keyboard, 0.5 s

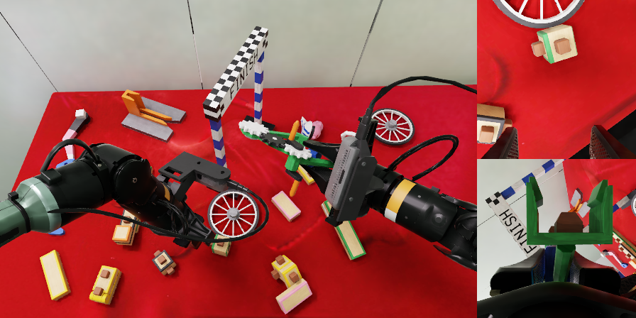R 94 439 275, -67 31 68, -21 79 -57, 24. L -111 556 190, 20 98 -8, 83 -22 -51, 44. Camera 693, -3 85 52, 100 4 0

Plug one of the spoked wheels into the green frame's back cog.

R> x24 L> a5 f30 w14 i8 e33 j16 x2
